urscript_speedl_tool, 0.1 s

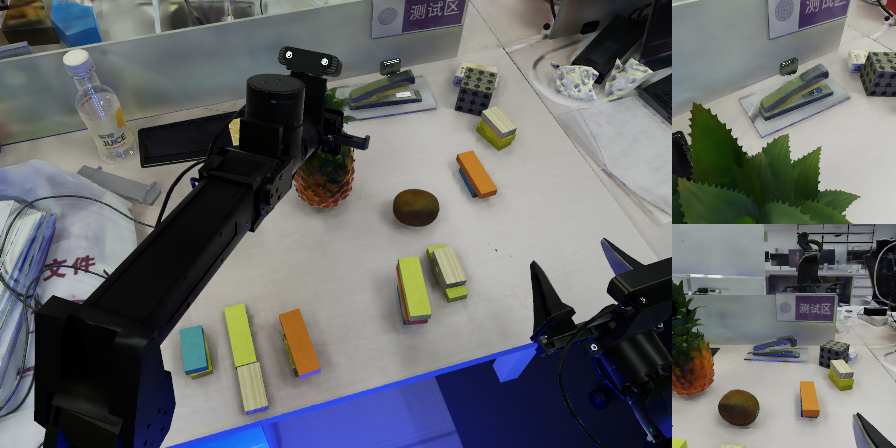R 261 531 326, -33 -7 94, 94 2 33, 88. L -18 549 578, 30 41 86, 94 0 -33, 13. Camera 720, 0 82 58, 100 0 0

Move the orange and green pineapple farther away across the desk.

speedl(in_tool([0.000, 0.000, 0.000, 0.00, 0.00, 0.00]), a=5) # right
rq_move(0) # right
speedl(in_tool([-0.017, 0.000, 0.010, 0.02, 0.02, -0.04]), a=5) # left
rq_move(255) # left
